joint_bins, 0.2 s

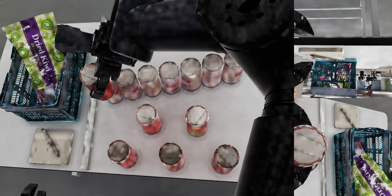R joints 79 -161 -57 -86 -77 24 22, 470 56 213, 3 53 -85, 100 -6 0, 64. L joints 43 35 -29 -94 126 -24 -44, 183 289 32, 95 -4 -31, 31 -2 95, 54. Camera 145 -206 866, 38 16 -91, 3 -99 -16

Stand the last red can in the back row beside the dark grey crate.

130 128 127 115 124 130 113 122 128 128 128 128 128 128 128 141
